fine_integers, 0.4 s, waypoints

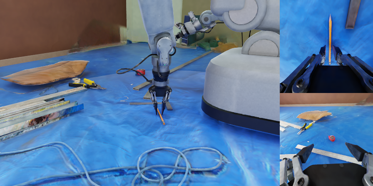R 430 -319 233, 80 23 -55, 27 -96 -1, 101. L 189 269 17, 4 -6 -100, -80 -59 1, 22. Camera -178 1051 397, 48 -81 -32, -86 -51 0
43029,-31917,23339,-26230,-3563,-14157,10140,18909,26941,1679,27701,-13992,951,2216

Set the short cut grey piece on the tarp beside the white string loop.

43029,-31917,23338,-26230,-3563,-14157,10140,20496,24216,6078,27579,-14461,679,2968
